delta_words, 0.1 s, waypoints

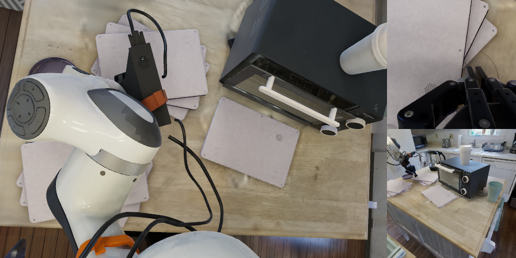R 61 655 110, 46 87 18, 31 4 -95, 8. Camera 735, 26 96 8, 97 -26 0

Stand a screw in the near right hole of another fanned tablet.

R left 36 down 2 away 7 tipnear 2 cw 1 tipleft 5 open 1
